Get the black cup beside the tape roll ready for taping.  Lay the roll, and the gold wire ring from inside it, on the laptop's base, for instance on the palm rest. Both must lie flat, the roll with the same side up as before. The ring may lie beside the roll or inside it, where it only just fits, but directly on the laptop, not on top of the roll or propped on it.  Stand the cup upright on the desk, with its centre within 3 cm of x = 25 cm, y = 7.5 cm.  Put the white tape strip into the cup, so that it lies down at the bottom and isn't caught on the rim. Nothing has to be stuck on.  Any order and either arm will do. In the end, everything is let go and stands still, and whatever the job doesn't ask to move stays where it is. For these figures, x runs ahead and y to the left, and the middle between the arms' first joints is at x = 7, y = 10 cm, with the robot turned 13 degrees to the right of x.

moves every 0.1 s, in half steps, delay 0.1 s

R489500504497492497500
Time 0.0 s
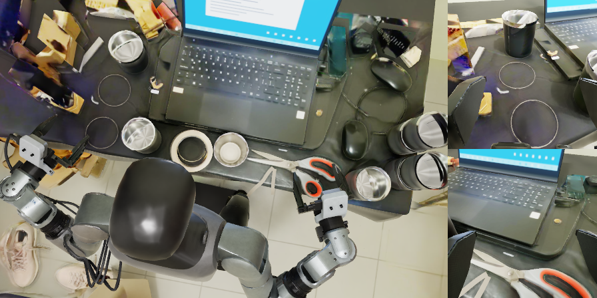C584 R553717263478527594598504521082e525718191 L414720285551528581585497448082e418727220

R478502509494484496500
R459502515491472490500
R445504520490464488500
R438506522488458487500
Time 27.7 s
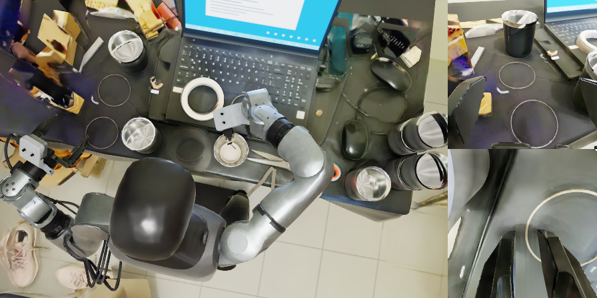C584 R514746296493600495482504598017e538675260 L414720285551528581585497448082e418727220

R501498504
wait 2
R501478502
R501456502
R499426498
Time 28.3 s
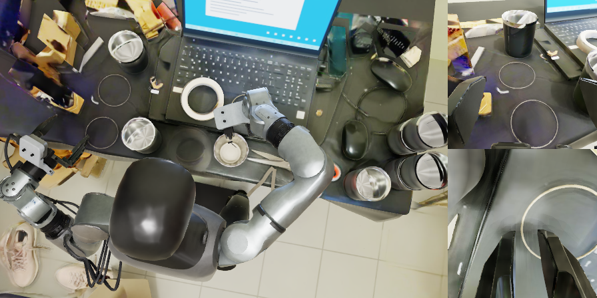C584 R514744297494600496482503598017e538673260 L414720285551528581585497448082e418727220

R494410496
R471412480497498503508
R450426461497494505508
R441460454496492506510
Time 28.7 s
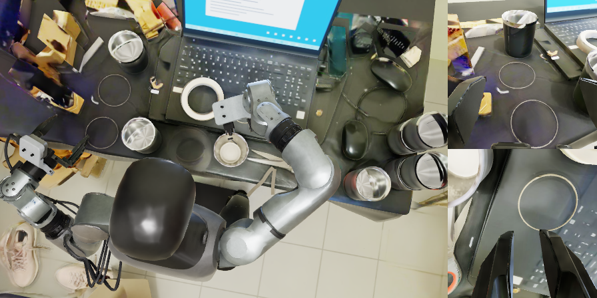C584 R514731297495600498482501598020e539666256 L414720285551528581585497448082e418727220

R449488458495492504506
R458504467495494504500
R465504476499496504500e498508507
R472502479499496504500e500508506
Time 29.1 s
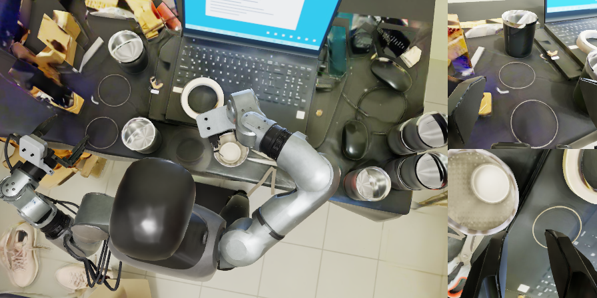C584 R504726289493600495476504597029e537663256 L414720285551528581585497448082e418727220

R479500488
R485502492
R485506492
R486508490
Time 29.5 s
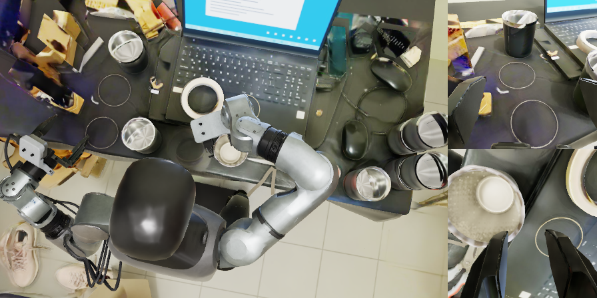C584 R502727287492600495475503597029e537664257 L414720285551528581585497448082e418727220

R486510490499498503500
R486510490
R486510490
R491506492
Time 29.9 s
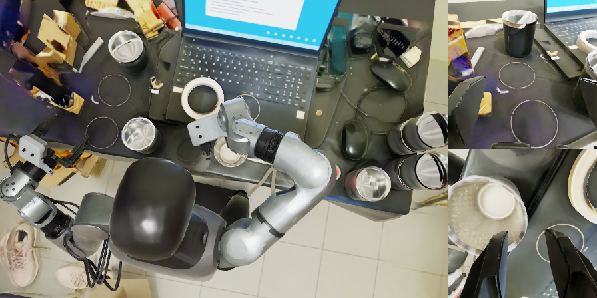C584 R500728286492600495474503597029e537664257 L414720285551528581585497448082e418727220

R494504496
R497502497
R497502497
R497502497
R497502497
R497502497
R497502497
hold
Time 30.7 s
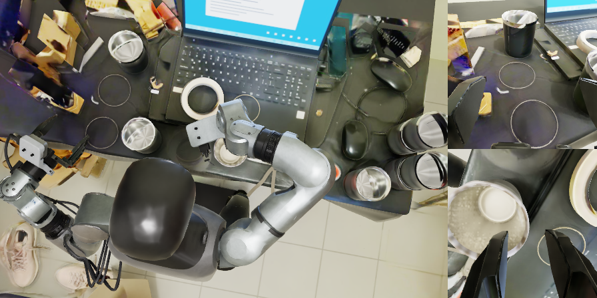C584 R499728286492600495474503597029e536664258 L414720285551528581585497448082e418727220

hold
hold
R500518500
R501534502
R501544502
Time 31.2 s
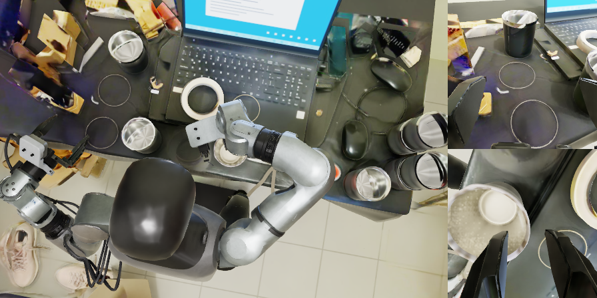C584 R499730285491599494474503597029e536665258 L414720285551528581585497448082e418728220

R504540505
R504530507
R506516506503500497470
R506506504501498497470
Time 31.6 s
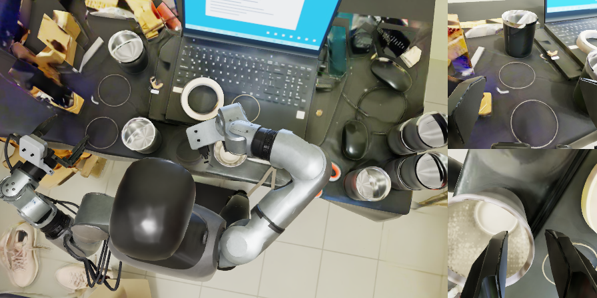C584 R498736285490599493474504597023e536669260 L414720285551528581585497448082e418728220

R506502504501500497483
R503500503
R503500503
R503500503
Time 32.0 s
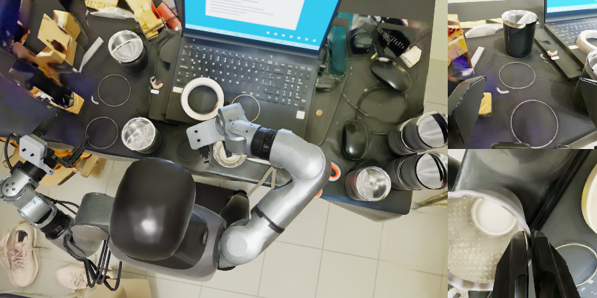C584 R498737285491599493474504596003e536669260 L414720285551528581585497448082e418728220

R503490503
R503478503
R503472503
R502470499
R500480500
R499488498
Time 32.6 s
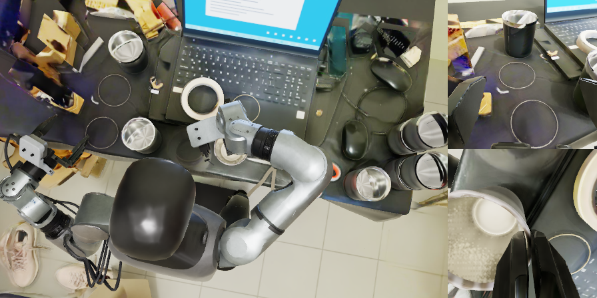C584 R499733286492600495474503597003e536667259 L414720285551528581585497448082e418728220

R497494499
R498496501
R498496501
R498496501
R498496501
R498496501
R498496501
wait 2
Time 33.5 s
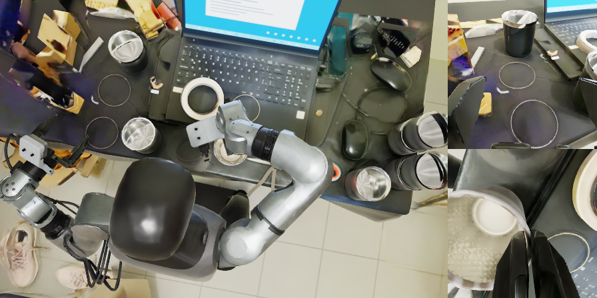C584 R499732286492600495474503597003e536667259 L414720285551528581585497448082e418728220

R475498502
R453498503
R431498507
R428498511
